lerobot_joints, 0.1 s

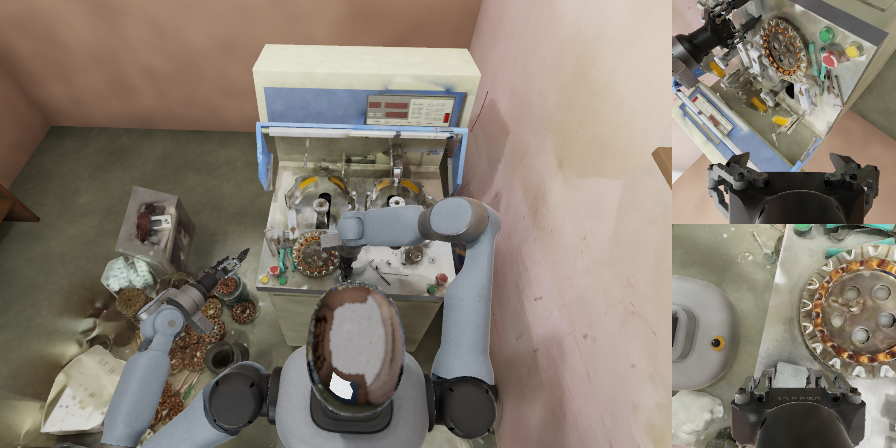R joints -127 -85 73 88 73 -30 -34, 451 28 15, -2 10 -99, 98 19 0, 45. L joints 121 -41 -86 -130 69 -28 0, 412 331 224, 87 -39 -30, 9 74 -67, 103. Camera -132 15 1193, 56 3 -83, 4 -100 -1
{"right_j1.pos": -127.0, "right_j2.pos": -84.6, "right_j3.pos": 72.5, "right_j4.pos": 88.0, "right_j5.pos": 73.2, "right_j6.pos": -29.8, "right_j7.pos": -33.6, "right_grip.pos": 44, "left_j1.pos": 120.9, "left_j2.pos": -40.5, "left_j3.pos": -86.2, "left_j4.pos": -130.3, "left_j5.pos": 68.8, "left_j6.pos": -27.7, "left_j7.pos": 0.0, "left_grip.pos": 100}

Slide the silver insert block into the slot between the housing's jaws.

{"right_j1.pos": -127.3, "right_j2.pos": -84.2, "right_j3.pos": 72.9, "right_j4.pos": 88.5, "right_j5.pos": 73.1, "right_j6.pos": -30.2, "right_j7.pos": -33.1, "right_grip.pos": 0, "left_j1.pos": 121.8, "left_j2.pos": -39.5, "left_j3.pos": -86.1, "left_j4.pos": -130.7, "left_j5.pos": 71.3, "left_j6.pos": -26.0, "left_j7.pos": -1.3, "left_grip.pos": 100}
